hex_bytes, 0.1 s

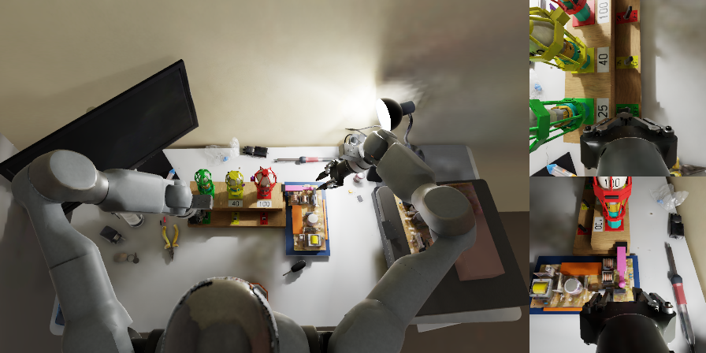R 211 1219 577, -51 86 0, 0 0 100, 33. L -180 1253 476, 17 96 21, 0 21 -98, 0. Camera 1305, 2 90 44, 100 -2 0

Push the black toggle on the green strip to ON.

800800800800800800A8B81582C76A7F0800800FFF
